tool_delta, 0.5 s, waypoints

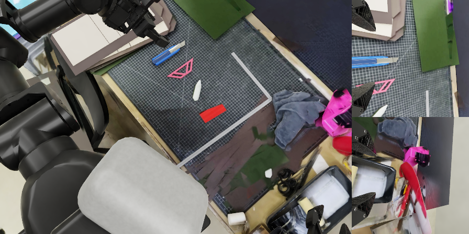R 443 821 -86, 55 57 61, 74 0 -67, 70. L -47 862 521, 45 85 28, 53 0 -85, 92. Camera 1024, 0 97 24, 100 0 0

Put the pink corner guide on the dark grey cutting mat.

done
